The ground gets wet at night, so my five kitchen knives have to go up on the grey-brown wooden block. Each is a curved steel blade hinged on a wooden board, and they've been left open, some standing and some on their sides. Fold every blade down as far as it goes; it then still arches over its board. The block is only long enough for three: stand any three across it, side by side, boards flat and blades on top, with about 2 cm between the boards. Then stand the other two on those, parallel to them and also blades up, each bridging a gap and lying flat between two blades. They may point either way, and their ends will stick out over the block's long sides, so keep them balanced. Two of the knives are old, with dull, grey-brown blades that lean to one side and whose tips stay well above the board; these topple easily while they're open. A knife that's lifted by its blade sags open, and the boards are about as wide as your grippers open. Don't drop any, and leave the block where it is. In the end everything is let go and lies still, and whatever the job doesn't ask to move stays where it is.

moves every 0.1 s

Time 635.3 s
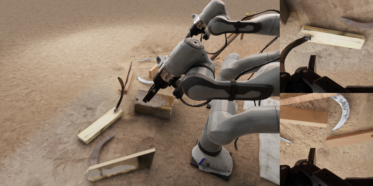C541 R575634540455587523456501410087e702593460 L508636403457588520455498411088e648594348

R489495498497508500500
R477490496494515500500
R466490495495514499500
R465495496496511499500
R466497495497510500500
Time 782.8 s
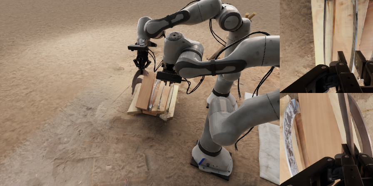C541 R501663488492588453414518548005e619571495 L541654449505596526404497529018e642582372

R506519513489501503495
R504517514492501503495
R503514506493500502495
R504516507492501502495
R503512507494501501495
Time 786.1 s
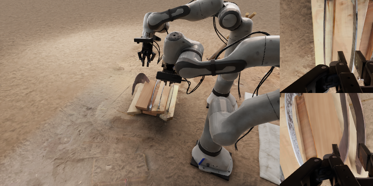C541 R508658507490587451413516547032e624570498 L541654449505596526404497529018e642582372

R510487511516498497509
R512485513516499497517
R512485512516498497509
R507492506509499498508
R503499501
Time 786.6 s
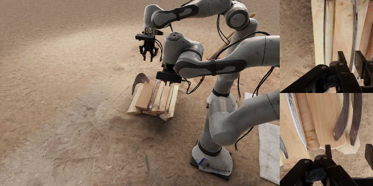C541 R513652512495596473413509548049e629568494 L541654449505596526404497529018e642582372

R501503500
hold
hold
hold
hold
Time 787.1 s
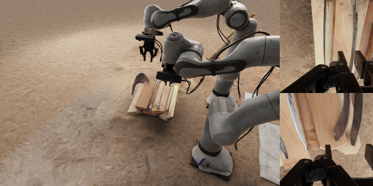C541 R513652512495596473413509548049e629568494 L541654449505596526404497529018e642582372

hold
hold
hold
hold
hold
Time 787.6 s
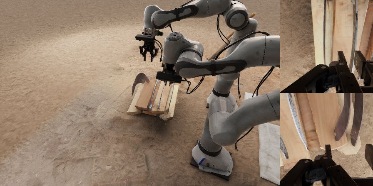C541 R513652512495596472413509548049e629568494 L541654449505596526404497529018e642582372

hold
hold
hold
hold
hold
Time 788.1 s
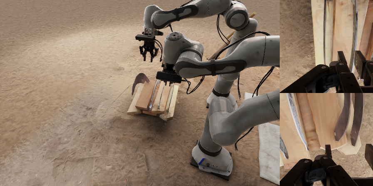C541 R513652512495596472413509548049e629568494 L541654449505596526404497529018e642582372

done
